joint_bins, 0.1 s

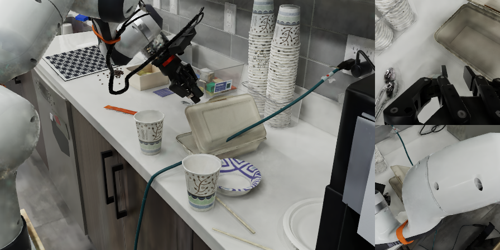R joints 28 51 18 -77 -64 116 -50, 658 392 132, 50 -41 -76, -77 -62 -17, 32. Camera -17 -593 620, 49 75 -44, 84 -54 0

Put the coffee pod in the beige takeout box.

123 129 132 127 129 137 106 209
